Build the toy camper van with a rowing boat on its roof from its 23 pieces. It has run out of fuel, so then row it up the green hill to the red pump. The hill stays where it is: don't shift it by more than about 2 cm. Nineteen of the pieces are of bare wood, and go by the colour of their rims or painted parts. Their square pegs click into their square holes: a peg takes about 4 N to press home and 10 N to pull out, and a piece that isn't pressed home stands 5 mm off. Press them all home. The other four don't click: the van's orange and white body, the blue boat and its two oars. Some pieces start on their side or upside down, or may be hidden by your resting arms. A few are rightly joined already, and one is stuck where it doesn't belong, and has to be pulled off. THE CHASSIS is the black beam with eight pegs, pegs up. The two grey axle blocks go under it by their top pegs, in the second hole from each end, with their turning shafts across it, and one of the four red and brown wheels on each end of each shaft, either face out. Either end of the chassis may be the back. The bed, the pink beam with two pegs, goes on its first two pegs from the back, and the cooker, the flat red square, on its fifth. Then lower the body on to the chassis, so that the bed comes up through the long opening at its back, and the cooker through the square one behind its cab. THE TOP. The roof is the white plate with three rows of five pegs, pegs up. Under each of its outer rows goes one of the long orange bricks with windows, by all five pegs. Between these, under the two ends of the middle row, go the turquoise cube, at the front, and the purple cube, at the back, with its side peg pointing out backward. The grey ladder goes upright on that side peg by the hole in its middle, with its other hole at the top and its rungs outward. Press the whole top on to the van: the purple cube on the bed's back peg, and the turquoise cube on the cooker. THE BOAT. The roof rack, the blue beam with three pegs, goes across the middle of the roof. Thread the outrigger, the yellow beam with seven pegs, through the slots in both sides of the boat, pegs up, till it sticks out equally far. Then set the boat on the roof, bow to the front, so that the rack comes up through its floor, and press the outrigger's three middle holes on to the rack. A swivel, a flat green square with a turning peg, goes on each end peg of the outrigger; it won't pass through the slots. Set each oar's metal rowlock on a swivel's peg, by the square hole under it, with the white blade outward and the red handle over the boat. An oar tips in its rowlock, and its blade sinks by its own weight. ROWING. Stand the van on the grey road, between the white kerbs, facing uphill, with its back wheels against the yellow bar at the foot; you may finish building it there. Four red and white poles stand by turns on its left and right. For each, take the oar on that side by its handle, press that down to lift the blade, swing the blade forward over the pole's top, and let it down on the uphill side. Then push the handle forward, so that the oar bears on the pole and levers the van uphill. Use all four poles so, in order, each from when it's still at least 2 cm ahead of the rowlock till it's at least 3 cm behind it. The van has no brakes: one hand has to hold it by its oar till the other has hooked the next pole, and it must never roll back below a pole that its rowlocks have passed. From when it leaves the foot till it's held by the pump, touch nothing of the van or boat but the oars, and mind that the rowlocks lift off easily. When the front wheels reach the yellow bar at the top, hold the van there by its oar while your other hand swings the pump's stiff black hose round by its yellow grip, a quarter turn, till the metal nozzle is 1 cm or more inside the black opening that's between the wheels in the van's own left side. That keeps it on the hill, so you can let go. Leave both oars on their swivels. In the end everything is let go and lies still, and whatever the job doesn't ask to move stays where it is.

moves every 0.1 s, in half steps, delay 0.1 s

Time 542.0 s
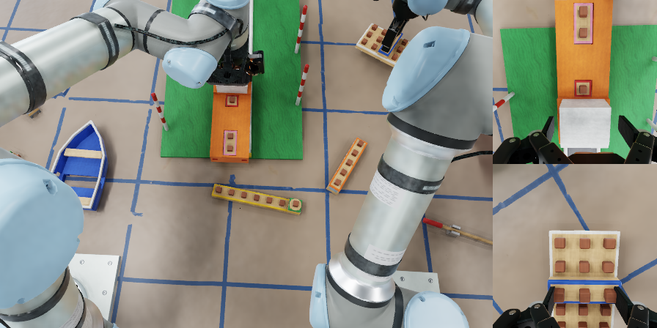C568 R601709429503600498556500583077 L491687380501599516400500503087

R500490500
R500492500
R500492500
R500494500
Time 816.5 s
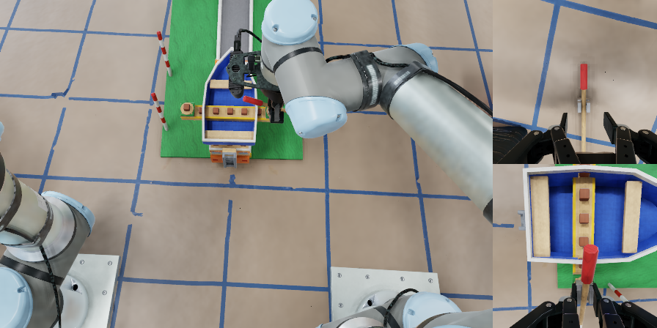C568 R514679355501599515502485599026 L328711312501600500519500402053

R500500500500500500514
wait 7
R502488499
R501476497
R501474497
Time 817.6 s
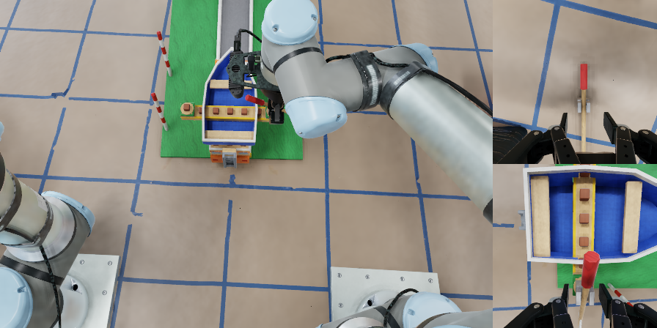C568 R514679355501599514502486599043 L328711312501600500519500402053

R501462497
R499458496
R499452496
R499456496
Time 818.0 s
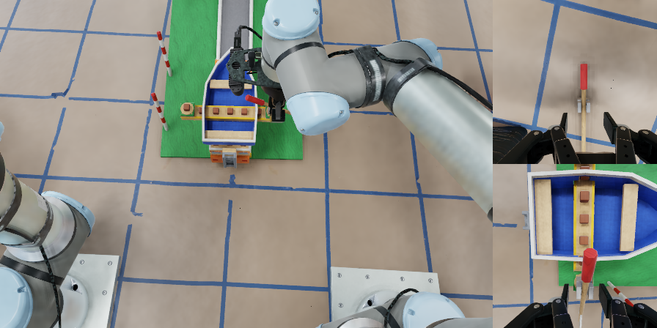C568 R514676354501599514502486599043 L328711312501600500519500402053

R499454496
R498454494
R499464496
R499472498
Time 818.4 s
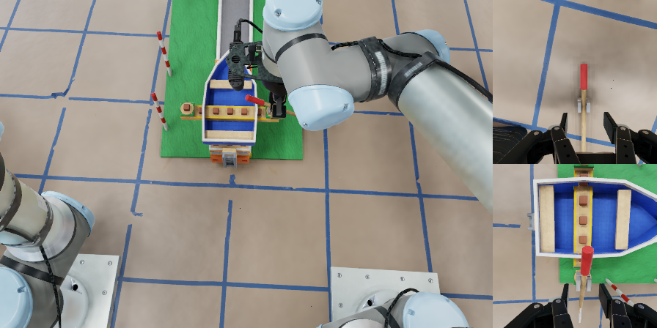C568 R514671354501599514502486599043 L328711312501600500519500402053

R499482498
R500488500
R500492500
R500494500
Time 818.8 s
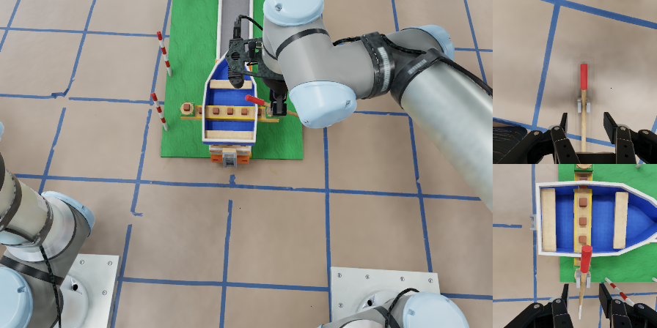C568 R514669353501599514502486599043 L328711312501600500519500402053

R498494501
R498494501
R498494501
R500494500
R501496502
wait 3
L500510500
L500520500
L500526500
L502532499
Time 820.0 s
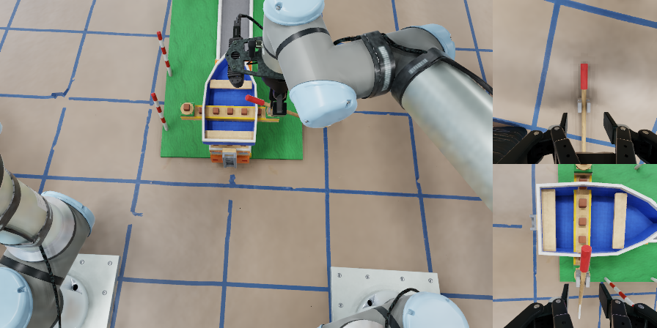C568 R514668353501599514502486599043 L328712313500600500519500402053

L502532499
L502532499
L502530499
L500528500
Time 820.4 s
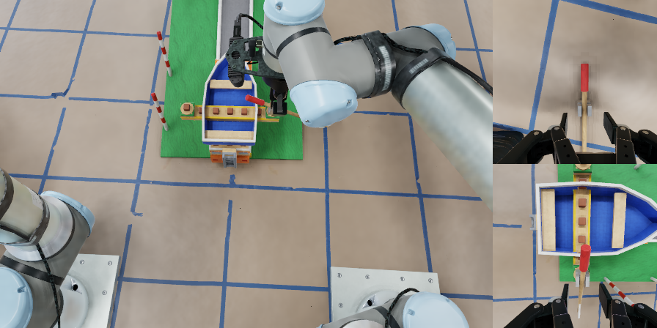C568 R514668353501599515502485599043 L328715312500600500519500402053

L500526500
L500524500
L500522500
L502520499
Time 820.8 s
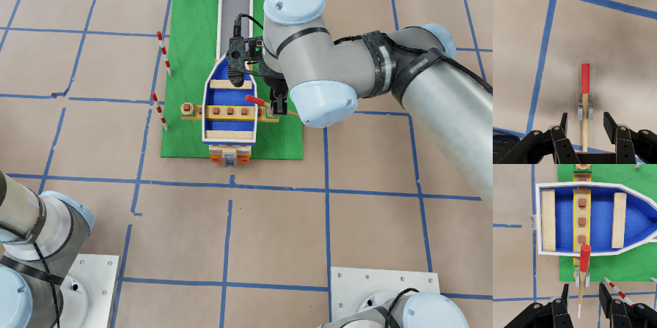C568 R514668353501599515502485599043 L328718312500600500519500402053

L502518499
L502516499
L500514500
L500512500
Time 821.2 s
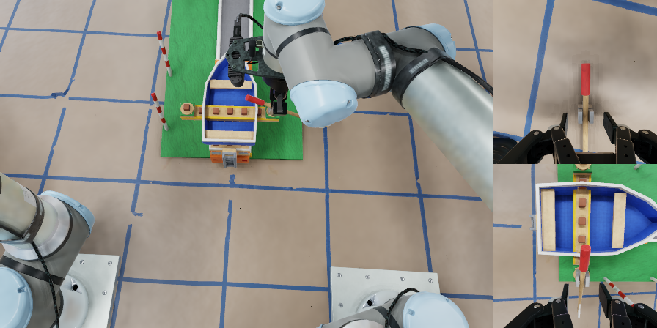C568 R514668353501599515502485599043 L328720312500600500519500402053

L500512500
L502510499
L502510499
L502510499
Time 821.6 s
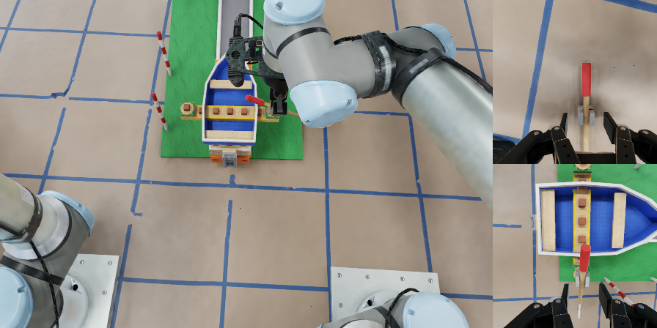C568 R514668353501599515502485599043 L327722312500600500519500402053

L500510500
L500510500
L500510500
L502510499
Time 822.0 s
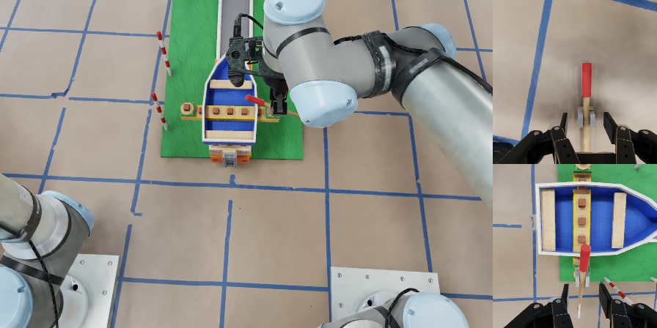C568 R514668353501599515502485599043 L327723312500600500519500402053

L502510499
L502510499
L502508499
L500506500501500502460
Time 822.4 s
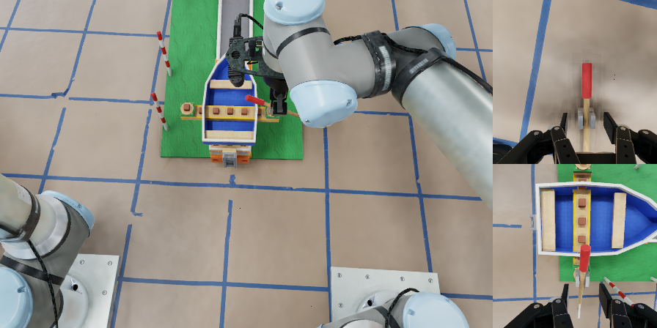C568 R514668353501599515502485599043 L328724312500600500519500402053

L500504500501500502460
L500504500501500502460
hold
L502502499500500500460
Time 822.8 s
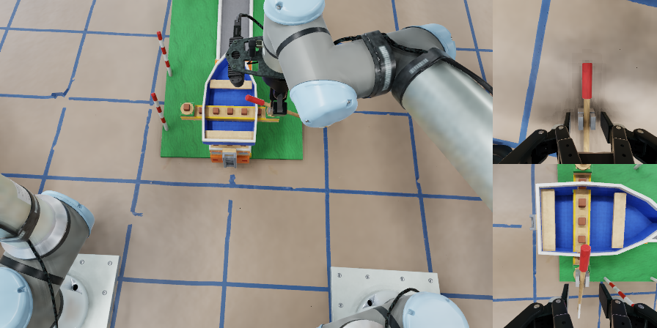C568 R514668353501599515502485599043 L327724312500600500519501402037

L502502499500500500470
L502498499499500498477
L502498499499500498477
L502498499499500498477
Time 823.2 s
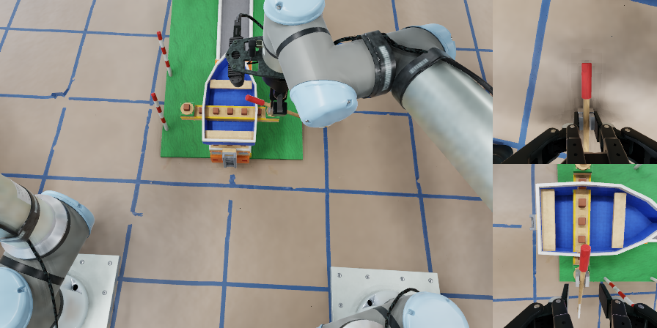C568 R514668353501599515502485599043 L327724312500600501519501402023

hold
hold
hold
hold
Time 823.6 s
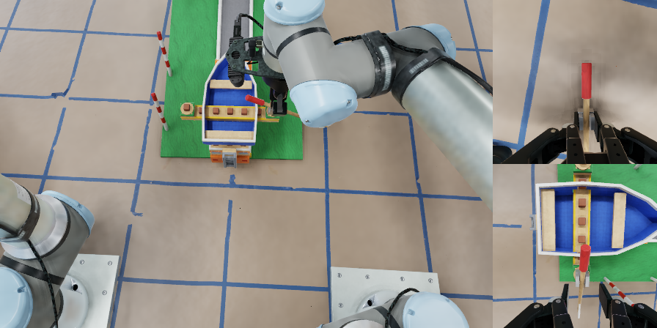C568 R514668353501599515502485599043 L328724312500600500519500402023

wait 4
R499498498499496498500 L500488500
R499496498499492498500 L500476500
R499496498499488498500 L502466499
R498494501499484496500 L502458499
R498494501499482496500 L502454499
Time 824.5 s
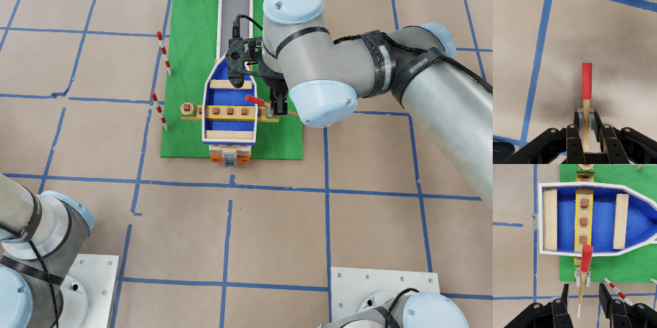C568 R514668353501599514499486599043 L328722312500600500519500402022

R498494501499480496500 L500452500
R498496501499478496500 L500450500
R500496500499478496500 L500450500
R500496500499478496500 L500450500
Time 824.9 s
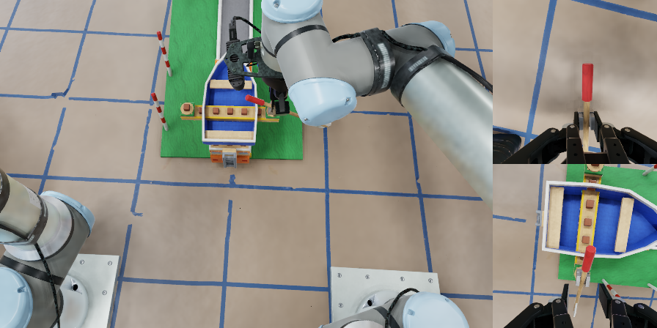C568 R514667353501599514491486599043 L328716312500600500519500402022

R500496500499478496500 L500450500
R498496501499480496500 L500450500
R498496501499480496500 L500450500
R499496503499480496500 L502450499
